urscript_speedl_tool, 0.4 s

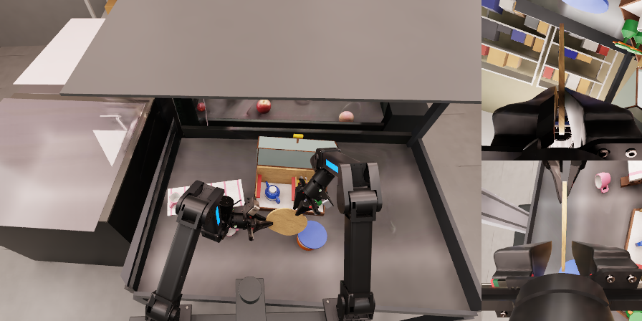R 181 934 428, -46 81 -36, -12 34 93, 29. L 83 983 403, 98 20 3, -10 33 94, 6. Camera 1219, -2 82 57, 100 2 0

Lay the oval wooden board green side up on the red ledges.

speedl(in_tool([0.000, 0.001, 0.023, 0.00, -0.01, -0.01]), a=5) # right
rq_move(170) # right
speedl(in_tool([0.000, 0.000, 0.000, 0.00, 0.00, 0.00]), a=5) # left
rq_move(255) # left
